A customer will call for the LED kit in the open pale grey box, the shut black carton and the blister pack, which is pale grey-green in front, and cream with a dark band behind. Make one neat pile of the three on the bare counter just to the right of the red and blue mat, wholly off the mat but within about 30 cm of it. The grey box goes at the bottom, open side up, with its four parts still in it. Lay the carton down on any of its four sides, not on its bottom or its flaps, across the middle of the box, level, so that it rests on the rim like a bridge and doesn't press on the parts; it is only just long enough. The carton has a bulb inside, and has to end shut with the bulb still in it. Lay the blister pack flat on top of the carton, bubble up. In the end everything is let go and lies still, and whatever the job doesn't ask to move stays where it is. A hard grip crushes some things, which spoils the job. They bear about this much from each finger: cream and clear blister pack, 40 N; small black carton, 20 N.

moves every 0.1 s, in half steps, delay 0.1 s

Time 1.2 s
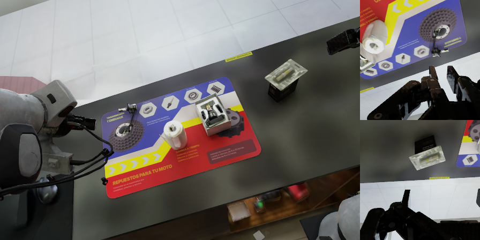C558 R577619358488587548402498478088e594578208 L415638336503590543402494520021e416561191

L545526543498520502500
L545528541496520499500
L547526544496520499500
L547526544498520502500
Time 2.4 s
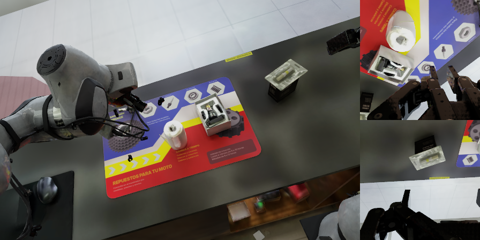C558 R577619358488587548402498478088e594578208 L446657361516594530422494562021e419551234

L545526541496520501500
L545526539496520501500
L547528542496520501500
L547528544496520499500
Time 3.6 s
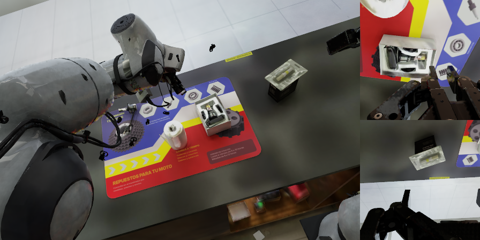C558 R577619358488587548402498478088e594578208 L474676386522597513457498590021e440564271

L544534537496518499500
L540540534496516499500
L539544532498514502500
L523526519498506500500
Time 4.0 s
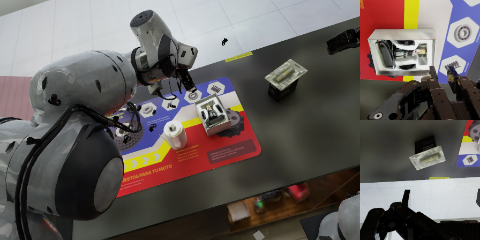C558 R577619358488587548402498478088e594578208 L482683392523597508467499595021e444571279

L514526511500502500500
L507526505
L513538507500502500500
L511526508
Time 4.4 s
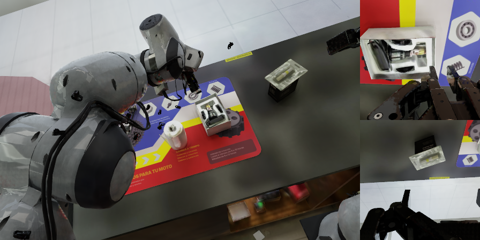C558 R577619358488587548402498478088e594578208 L485690394523597507469500595021e446576284

L507514505
L504512503
L506520501
L507518503
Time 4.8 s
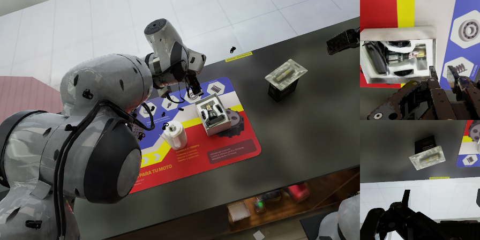C558 R577619358488587548402498478088e594578208 L486694394523597507470500595021e447578286

L506512503
L506510503
L506514503
L505512505
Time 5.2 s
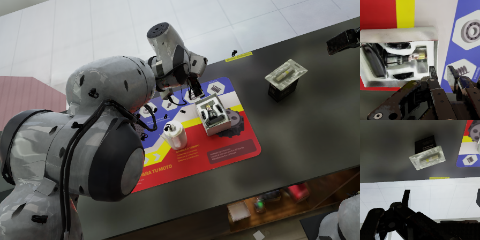C558 R577619358488587548402498478088e594578208 L487697394523597507470500595021e447579287

L503506505
hold
hold
hold
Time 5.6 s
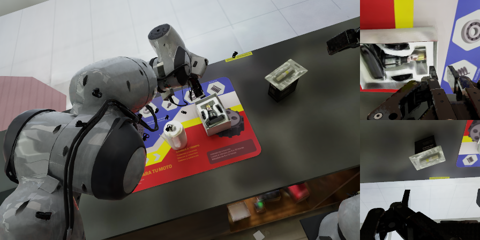C558 R577619358488587548402498478088e594578208 L487698395523597507470500595021e448581288

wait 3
L508516501
L513530505
L513530507
L509522506
L504514501
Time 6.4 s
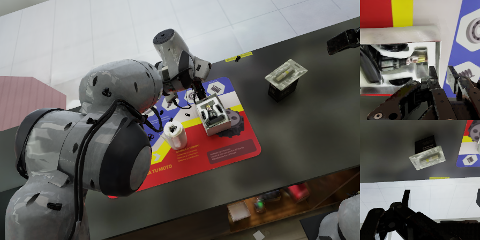C558 R577619358488587548402498478088e594578208 L490703396523597507470500595021e449584290

L504518501
L504514503
L504508503
L502508500
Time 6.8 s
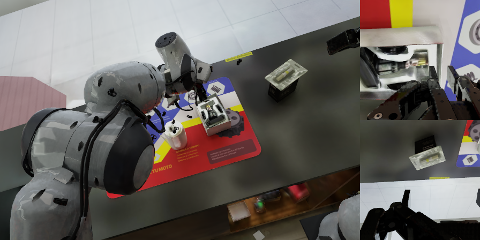C558 R577619358488587548402498478088e594578208 L490706396523597507470500595021e450586291

L502514500
L504516503
L504510503
L502510500500500500478
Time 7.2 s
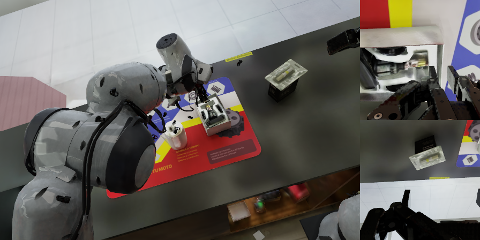C558 R577619358488587548402498478088e594578208 L491708396523597507470500595021e450586291

L502510500500500500478
L500510500500500500481
L498510502500500500490
L496508499
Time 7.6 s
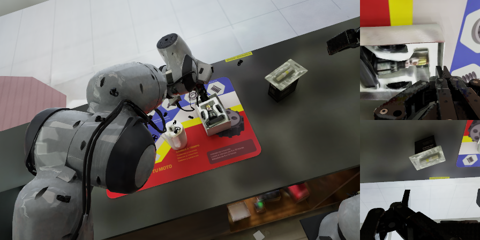C558 R577619358488587548402498478088e594578208 L491708396524597507470500595003e450586291

L496508499
L496508499
L496508499
L496508499
L496508499
L496508499
L496508499
L496508499
L496508499
L496508499
L496508499
L496508499
L496508499
L496508499
L496508499
L496508499
L496508499
L496508499
L496508499
L500482498
L502456498
L514434492
L521430486
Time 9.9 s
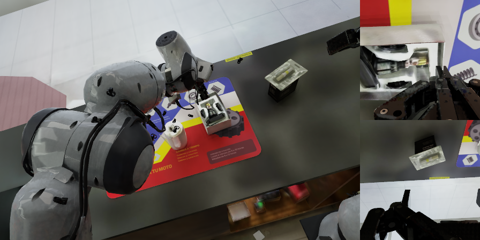C558 R577619358488587548402498478088e594578208 L492703396524597508470500595003e449585290

L539458479
L549480477500502502497
L560492475
L559492477
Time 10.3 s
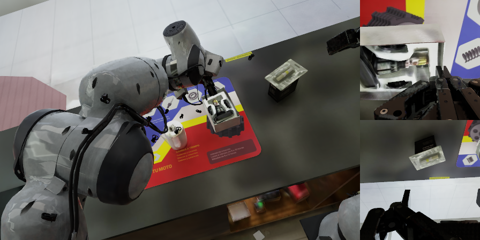C558 R577619358488587548402498478088e594578208 L503696392524597507471500596003e452581286

L557494478
L557496480500502500497
L559496481
L557496480
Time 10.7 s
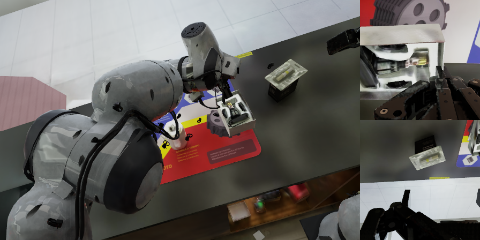C558 R577619358488587548402498478088e594578208 L514696387524597506472501596003e455582285

L559494479
L559494479500502502497
L559494481
L557496480
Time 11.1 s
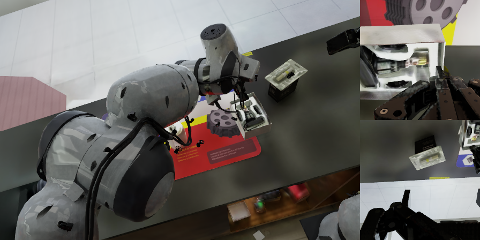C558 R577619358488587548402498478088e594578208 L527696383524597506473500596003e460584284

L559496479500502500497
L559496477
L557500480
L555506480
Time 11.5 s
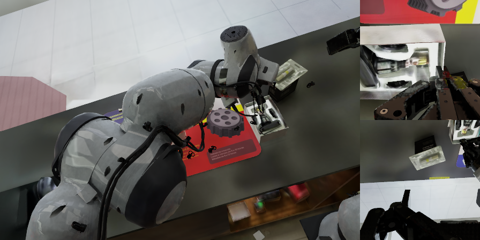C558 R577619358488587548402498478088e594578208 L539696378525597506475501597003e464586283

L548520483
L537526489
L525522495
L517516495
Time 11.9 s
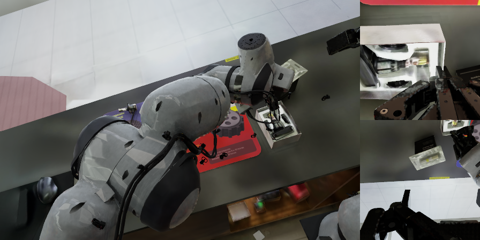C558 R577619358488587548402498478088e594578208 L549702375524597506475501597003e469591283

L515510495
L511512496
L511510498
L508506500
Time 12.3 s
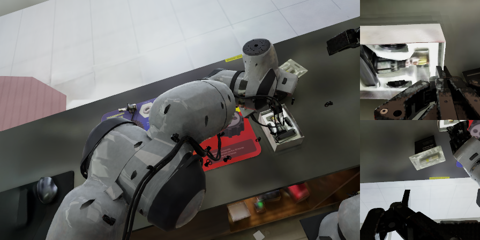C558 R577619358488587548402498478088e594578208 L551706374524597506475501597003e470594284

L506500499
L502502500
L500506500
L502508500
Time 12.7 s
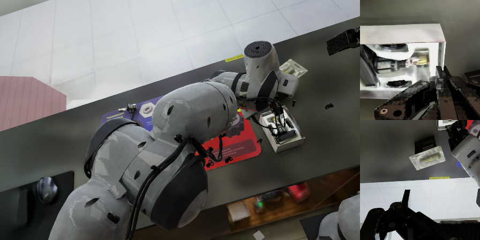C558 R577619358488587548402498478088e594578208 L552708374524597506474501597003e471595284

hold
hold
hold
hold
hold
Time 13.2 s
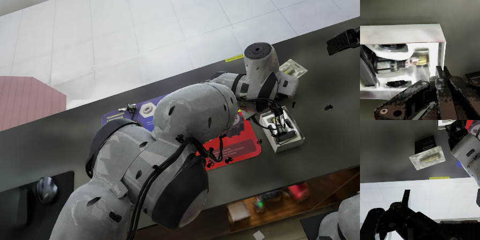C558 R577619358488587548402498478088e594578208 L552708374524597506474501597003e471596284

hold
hold
hold
L498498500500502500521
L498498500500502500521
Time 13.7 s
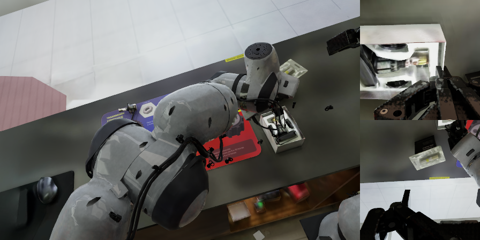C558 R577619358488587548402498478088e594578208 L552708374524597506475500597003e471596284

L498498500500500500520
L498498500500500500511
L493474497
L487450495
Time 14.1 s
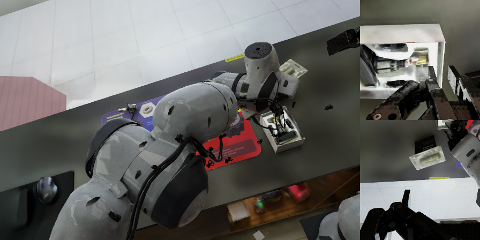C558 R577619358488587548402498478088e594578208 L552707374524597506475500597024e471595284

L481432494500500500540
L481438494500500500540
L485446501502498498540
L490446508503494496540
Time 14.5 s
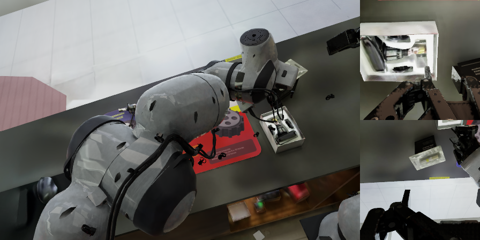C558 R577619358488587548402498478088e594578208 L549694373525597506475500597039e467587281

L499450526506486489540
L507460540507482483536
L519480550510478480527
L524488554510476478518
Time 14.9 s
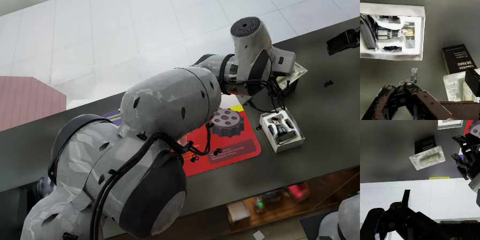C558 R577619358488587548402498478088e594578208 L550684380532594514464499593073e464584280

L530492559511476476510
L528494558510478478500
L515496538507488487500
L519502528504490491500
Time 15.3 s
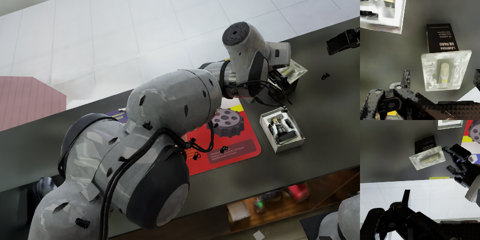C558 R577619358488587548402498478088e594578208 L554682391543587526449499586087e465588283

L521504528504490489500
L520510536506490489500
L512510523503494493500
L510506512
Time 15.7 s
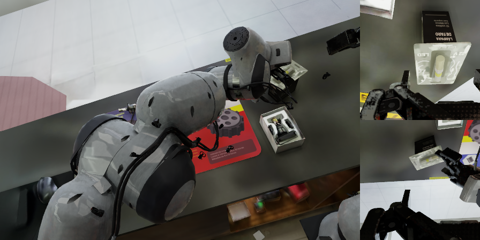C558 R577619358488587548402498478088e594578208 L558684396546583532444500583087e466592286

L511508508
L511516508
L511516508
L509510508
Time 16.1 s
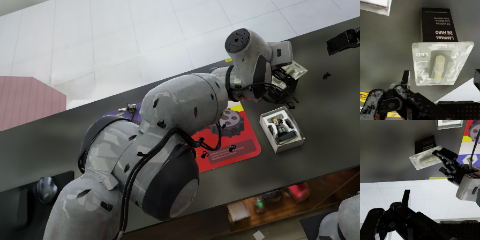C558 R577619358488587548402498478088e594578208 L560686398547582532443500582087e468596287

L507510507
L507512507
L505508505
L504502503
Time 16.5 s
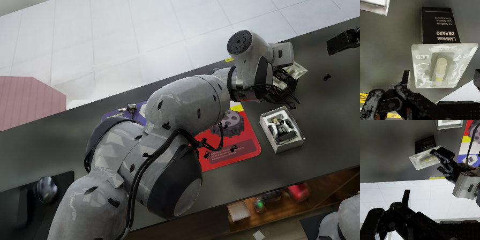C558 R577619358488587548402498478088e594578208 L561688399547582532443500582087e468598288

hold
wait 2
L504512509
L511522516
L510518514
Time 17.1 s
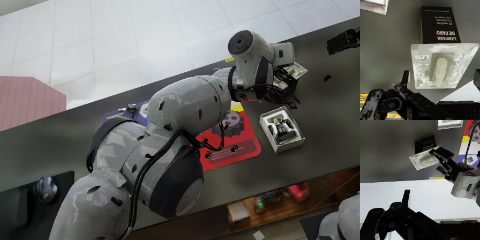C558 R577619358488587548402498478088e594578208 L562689400547582532443500582087e469600289

L508512510
L509508506
L511516506
L509518508
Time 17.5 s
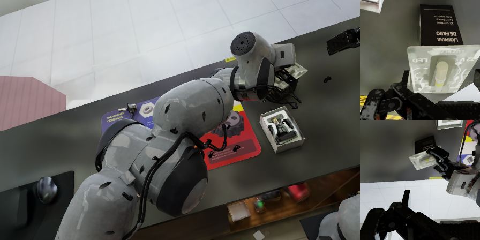C558 R577619358488587548402498478088e594578208 L564693402547582532443500582087e470605290

L507512507
L507506507
L507510505
L507514505
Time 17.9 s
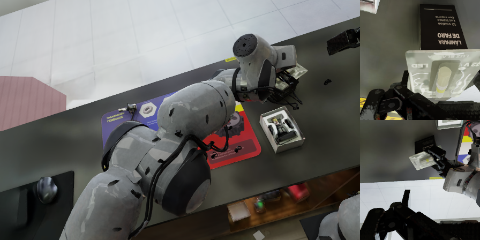C558 R577619358488587548402498478088e594578208 L565695403547582532443500582087e471609291

L503508505500498500494
L502502502500498500494
L502498500502500500494
hold
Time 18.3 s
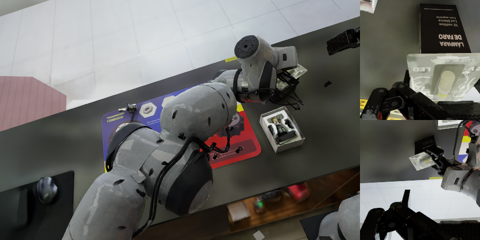C558 R577619358488587548402498478088e594578208 L566697403547582532443500582082e472611291

hold
hold
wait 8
R503518517489508504493 L498472500
R506538534476516510493 L498444500
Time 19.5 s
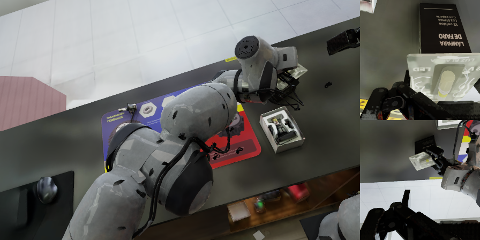C558 R577620358488587547402497480087e593576210 L566696403547582533443499582082e472609291

R509546551469520510495 L476436497
R508540552471520511500 L454452493498502502500
R506538542473520511500 L434480494500504500500
R506542542471520513500 L436486494500506498500
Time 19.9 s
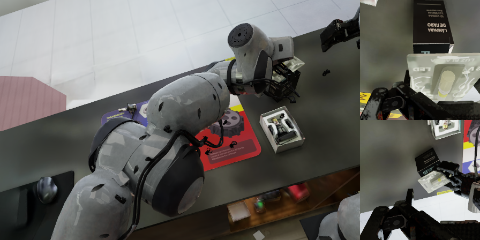C558 R578629367487594530401487496081e590562228 L559686403546582532444499583082e468600289

R506544546471520511494 L434492492
R505542548471520511494 L436488492498504498500
R506540546471520511495 L437486490500506498500
R508540544471520513500 L434488492
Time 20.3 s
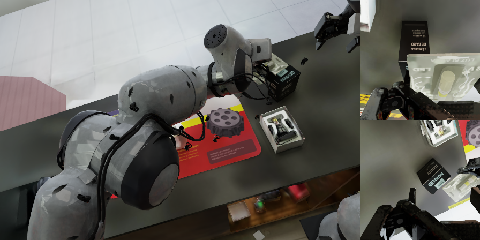C558 R580641377481598509404480517075e588553253 L543683401548582530447500585082e458589289

R507542546471520513500 L434490492500504498500
R506542546471520513500 L438488492500506498500
R506540546471520511500 L436486494
R505540548471520511500 L436486494500504500500
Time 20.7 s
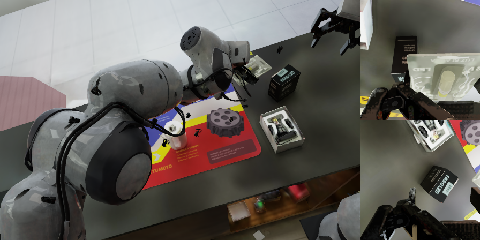C558 R581649385474596494409477534075e587551274 L530682400549582529449500586082e450583288

R505542548471520513500 L439488490500506500500
R507542548471520513500 L438486492498506498500
R507540546471520513500 L434488492498506498500
R505538548471520513500 L434488492
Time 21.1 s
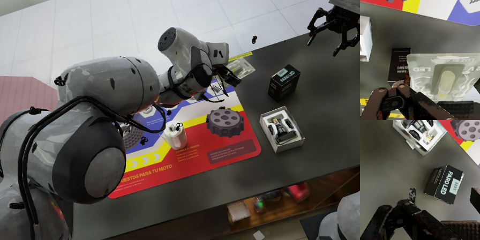C558 R582659394464591479418479553075e586557298 L516680399550582527452500588082e442577287

R505538548471520513500 L438486492500504500500
R507540548471520511500 L438486492500506498500
R505542548471520511500 L436486494500506498500
R505540548471520513500 L434488494500506498500
